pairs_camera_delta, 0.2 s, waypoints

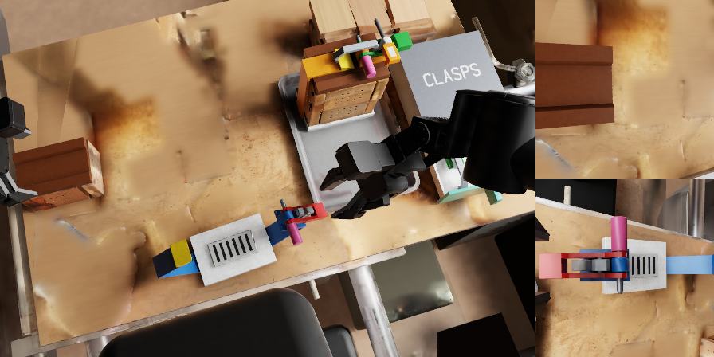R 112 35 849, -58 44 69, -34 -90 29, 42. L -394 -20 870, 41 19 89, 23 93 -30, 104. Camera 932, 0 -31 -95

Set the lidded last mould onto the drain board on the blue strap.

R: position x=+0 y=+0 z=+0 rotation rx=-0.1 ry=+0.1 rz=+0.0 grip=-1 | L: position x=-3 y=+1 z=+14 rotation rx=-0.3 ry=-0.1 rz=-1.6 grip=+1
